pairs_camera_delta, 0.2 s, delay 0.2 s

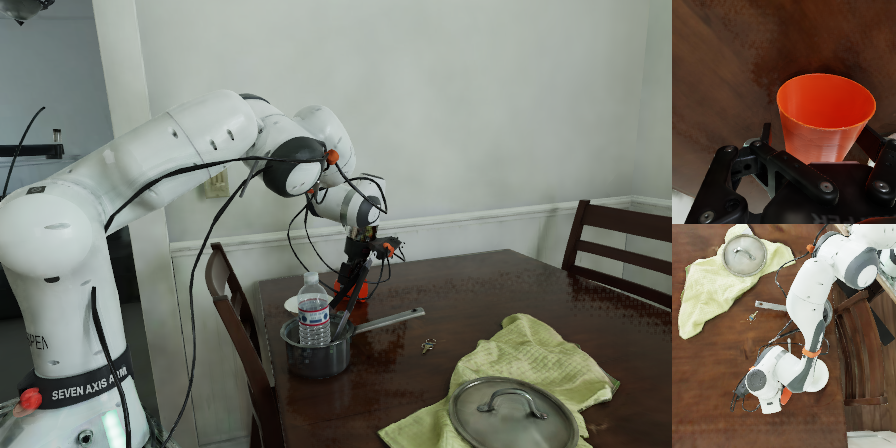R 39 193 1205, -17 94 31, -43 22 -88, 89. Camera 478, -5 -98 -21

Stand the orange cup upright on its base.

position x=+0 y=+1 z=-1 rotation rx=+0.0 ry=-0.3 rz=+0.3 grip=-1
